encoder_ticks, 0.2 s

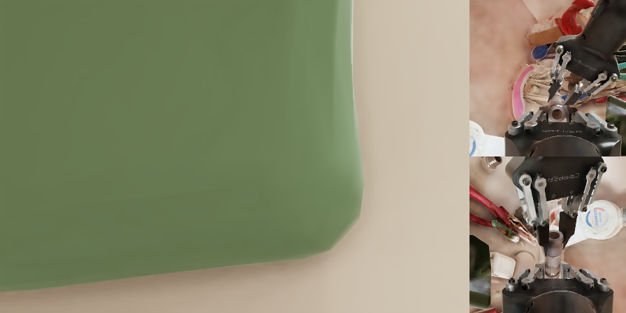R joints -56 58 -14 121 -61 -42 -35, 465 -40 134, 81 24 -53, 56 -3 83, 24. L joints 8 -35 63 -117 -21 16 -15, 442 -13 152, 61 -66 -44, -75 -30 -59, 26. Camera 428 245 1142, -1 -24 -97, -100 4 0
1416,2712,1886,3429,1349,1575,1655,24,2140,1655,2767,714,1814,2234,1880,26

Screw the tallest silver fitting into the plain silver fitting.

1415,2712,1887,3430,1351,1577,1657,0,2090,1650,2824,714,2012,2279,1921,0
